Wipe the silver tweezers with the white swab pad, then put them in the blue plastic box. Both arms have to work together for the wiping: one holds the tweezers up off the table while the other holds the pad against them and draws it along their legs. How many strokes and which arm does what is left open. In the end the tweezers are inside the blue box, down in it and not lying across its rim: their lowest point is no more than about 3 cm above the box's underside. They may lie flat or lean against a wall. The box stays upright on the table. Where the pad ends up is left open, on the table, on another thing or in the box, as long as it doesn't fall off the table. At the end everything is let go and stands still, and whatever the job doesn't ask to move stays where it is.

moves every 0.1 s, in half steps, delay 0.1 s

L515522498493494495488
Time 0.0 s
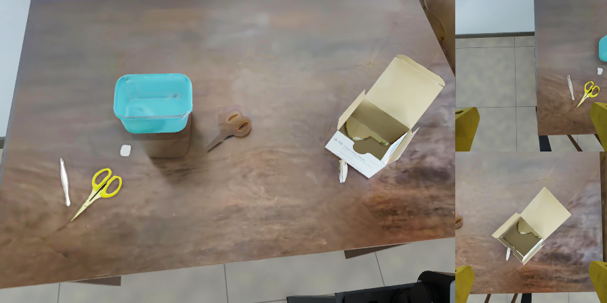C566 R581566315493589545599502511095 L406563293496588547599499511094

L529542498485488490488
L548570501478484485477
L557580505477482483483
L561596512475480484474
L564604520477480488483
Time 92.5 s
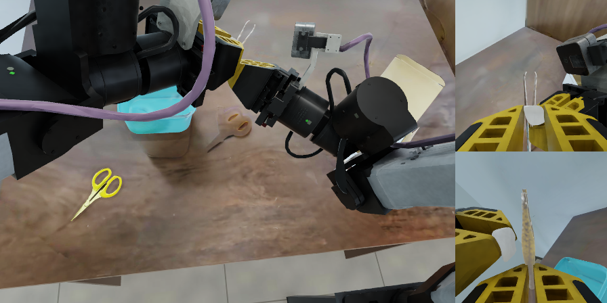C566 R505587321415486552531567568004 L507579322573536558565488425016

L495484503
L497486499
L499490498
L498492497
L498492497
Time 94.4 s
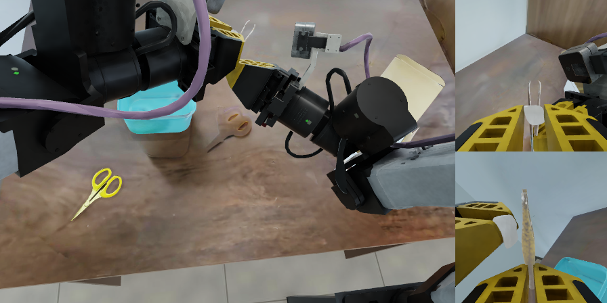C566 R505587321415486552531567568003 L507578324574532559565488425016

L510514510497500502500
L512510514
L514506517496500505500
L517502518
L515500519
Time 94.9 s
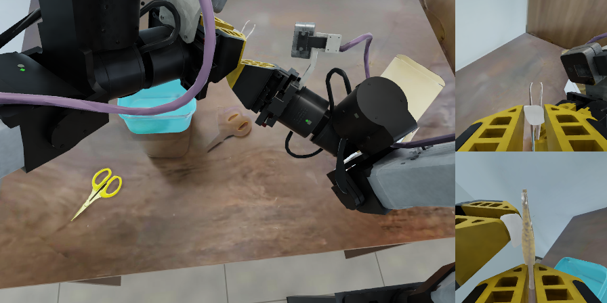C566 R505587321415486552531567568003 L508577325574532559565487425016

L514502517496500505500
L516506516494500506500
L517504518495500503500
L517500518497500502500
L515506515
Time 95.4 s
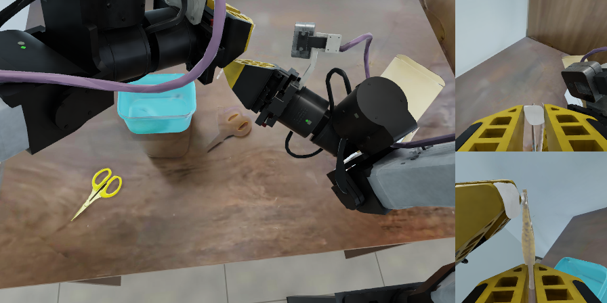C566 R505587321415486552531567568003 L510573327574532559565488425016

L510512510
L509516509
L508518507496500505500
L508518507
L508518507
L508514507
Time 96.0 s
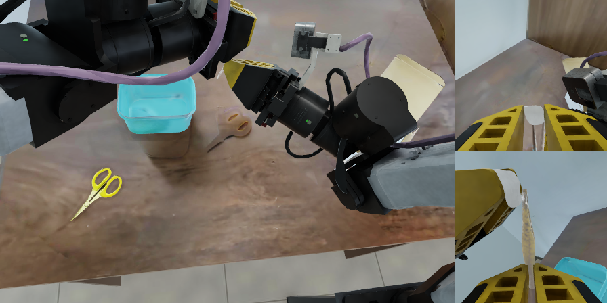C566 R505588321416486552531567568003 L511574328574532559565487425016

L505510504
L503512501
L500512500
L498512501
L498512501
L498512501
L499510498
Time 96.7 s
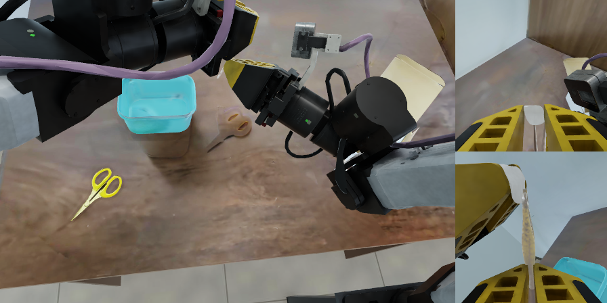C566 R505588322416487552531567567003 L511574329574532559565487425016

R499496498 L499510498
R499496498 L499508498
R499496498 L497508499
R499496498 L497508499
R500496500 L499508498
R500496500 L501508497
R500496500 L499508498
R500496500 L499506498
R500494500 L500506500
R502494499 L499506498
R502494499 L500506500
R500494500 L501504502
R500494500 L504502503497500502500
R500494500 L503488501
R502494499 L501476502500500500500
R502494499 L493474492
R502494499 L487472484
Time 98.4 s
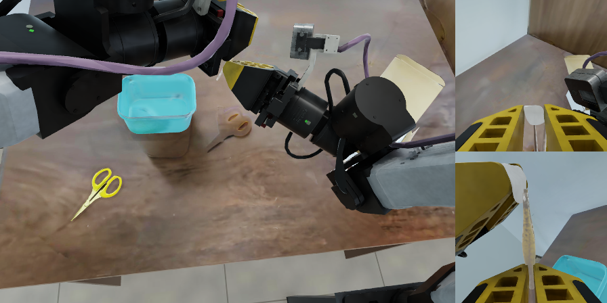C566 R505588321415487551531567567003 L511574329573535559566487426016

R503494501 L481478478506502494500
R503494501 L476486470510502492500
R504494503 L478496469508502493500
R502496503 L484494475510502492500
R501496502 L495490487510502492500
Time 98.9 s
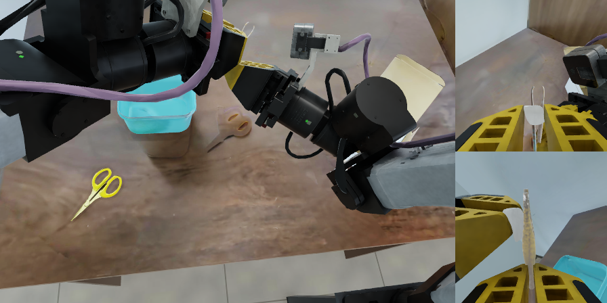C566 R505588321415487551530567568003 L508579324573536558566487426016

L503492496508502493500
L508492502506502494500
L509498504
L510498506
L507498505503502498500
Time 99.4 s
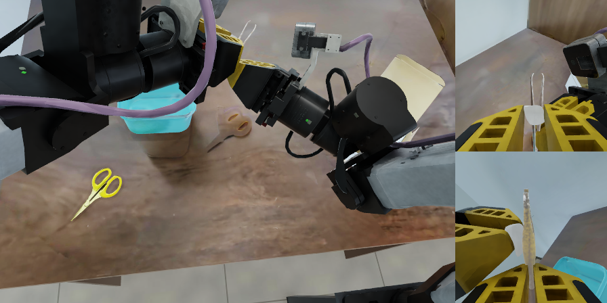C566 R505588322416487553531567567003 L507580324573535559566487426016

R498498497 L508496507
R497498495 L508494507500502500500
R497498495 L511490512
R496496493 L512484514
R493496492 L513478516
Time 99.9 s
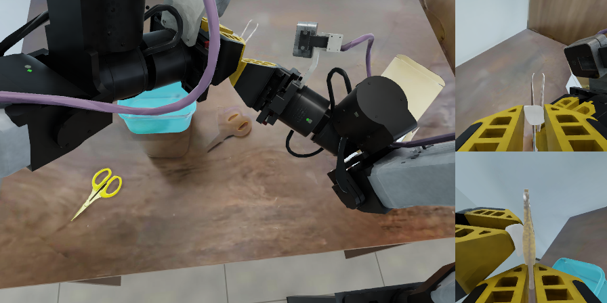C566 R506588323417487554533567566003 L508580325573535558566487426016

R492496490503494501498 L516474516
R491496489503494501498 L517468518
R490498487503492501498 L518464520
R487496484503490501498 L516458521505500497500
R486498483503490501498 L516456521505500497500
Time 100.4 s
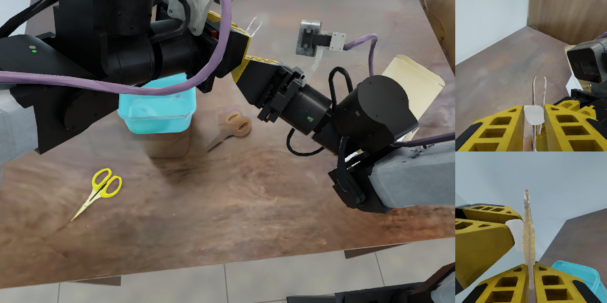C566 R507588324418487556534568566003 L510579327573538557566486426016

R486498483503490501498 L510450515507500496500
R488498486502490499498 L507444508508500493500
R490500487500492500498 L496450497510500492500
R491502489500494500498 L489454488511500491500
R492502490 L482464480513500490500
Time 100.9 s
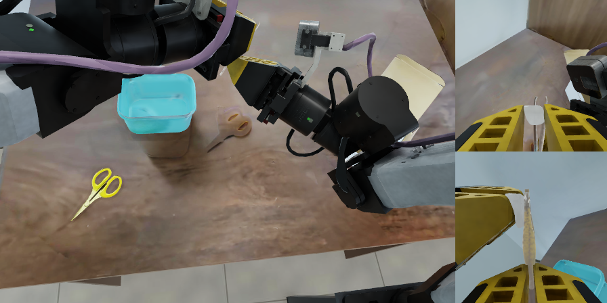C566 R506587322417486553532567567003 L510576328573538557566486426016

R494502494 L479474475515500490500
R502502503 L483488477513502490500
R509502511 L488502482510502492500
R510502515498508501498 L497508490507502496500
R510502515498508501498 L504514495502502499500
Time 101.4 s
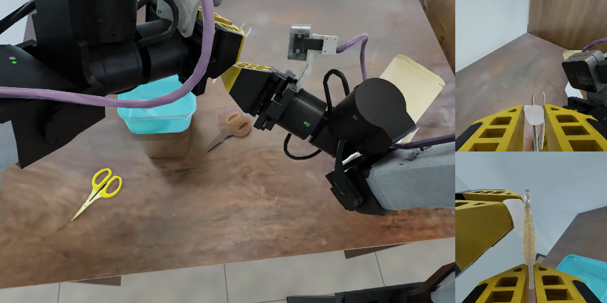C566 R503587320414486549528566569003 L507577324574532560566488426016

R510502515498508501498 L507518501
R510502515498508501498 L508524502
R510502513498508501498 L506524503
R507502508 L504522503495502503500
R503500505 L504516503493502504500
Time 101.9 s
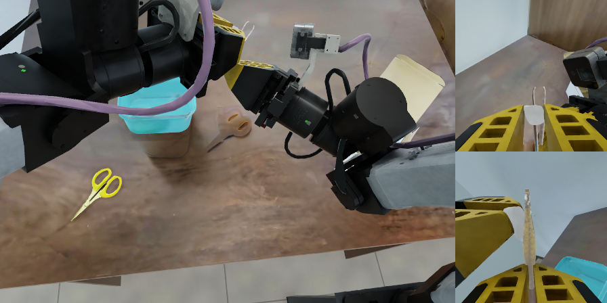C566 R505588321415486552530567568003 L508578325574531560566488426016

L506512503493502504500
L510506506493502504500
L512498509493502504500
R497500495 L511494512495502503500
R496500493 L512488514
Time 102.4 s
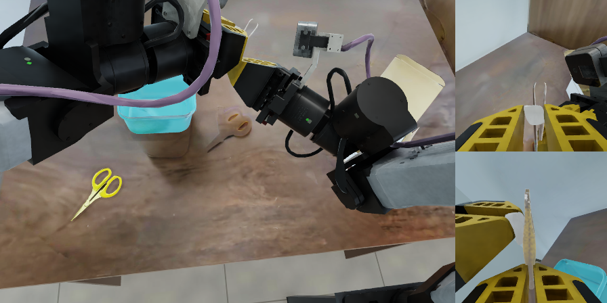C566 R506588323417486554532567567003 L509578326573534559566487426016

R492500490502494499498 L513480516500500500500
R491500489502492499498 L517470518503500498500
R490500487502492499498 L513470516505500497500
R490500487502492499498 L511474512507500496500
R490502487502492499498 L507480508505500497500
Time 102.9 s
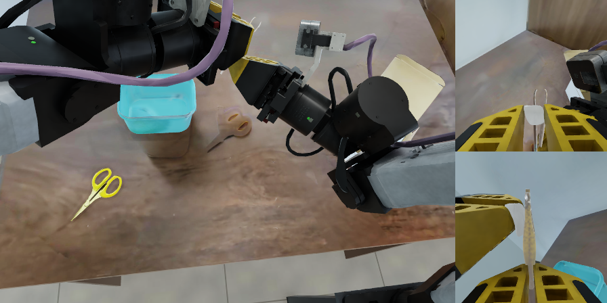C566 R506587323418486555533568566003 L510577328573536558565486425016

R490502487502492499498 L507480508505500497500
R491502489502492499498 L507480508505500497500
R491500489502494499498 L507480508507500496500
R492498490 L507478508507500496500
R493498492 L507478508507500496500
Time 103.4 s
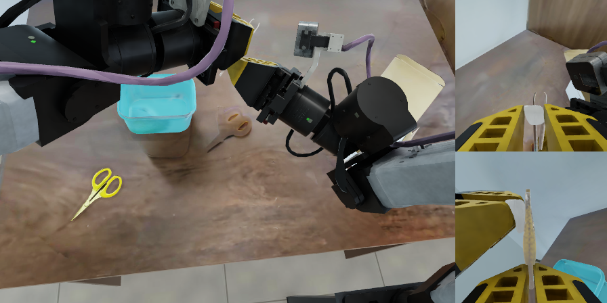C566 R506588323417486554532568567003 L510577328573536557565486426016

R495498491 L507478508507500496500
R495498491 L508478507505500497500
R495498491 L508478507
R495498491 L508476507
R496498493 L509474509
R496498493 L509472509
R497498495 L510470510
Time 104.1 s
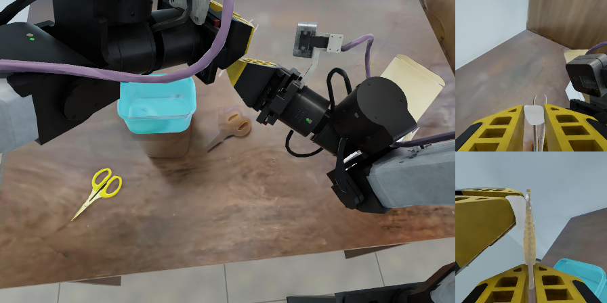C566 R506588322416486553531567567003 L510576328573537557565486426016

R498498497 L511472512
L514474513
L513474516503500498500
L513472516
L496470523502502499500
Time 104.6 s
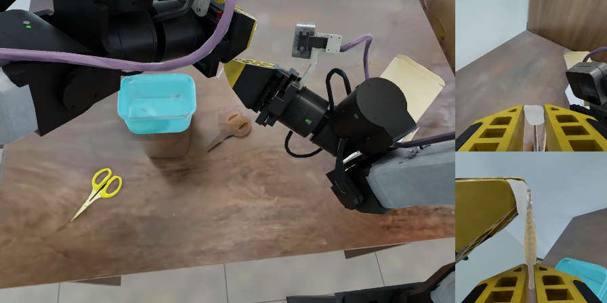C566 R505588322416485552530567568004 L511575329573538557566486426016

L478470530500502500500
L445494521485496510500
R506502506 L415516513471490518500
R515512524494512497497 L385544482456480531500
R522520536488518495497 L367548457446474539500
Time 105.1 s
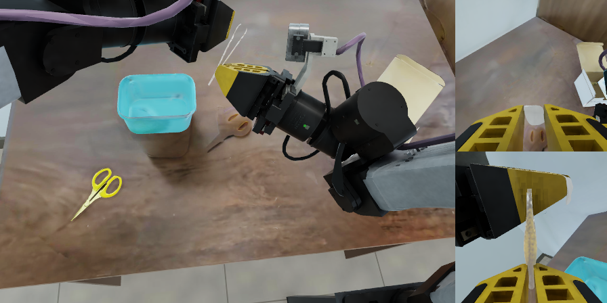C566 R502585317412481543523563574004 L500581332564554554572482433016

R519522535486518496497 L360532445449470540500
R518522533486518496497 L355508441456468540500
R509586529472516458497 L363496448465468536500
R500648521460510419497 L369498454468470534500
R498660501464500390497 L377512460467472532500
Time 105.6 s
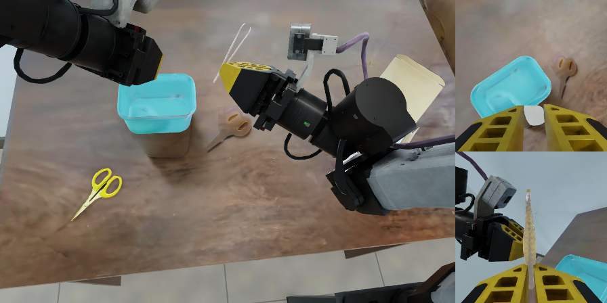C566 R503591320414496550536565567004 L473595323535586537588484456016

R500658484471488374497 L380524466466474530500
R502628474486474373497 L387538474467476527500
R498602467496460374497 L392556478465478528500
R497580465500448381497 L398568481464482527500
R500570463500440388497 L403572483465484524500
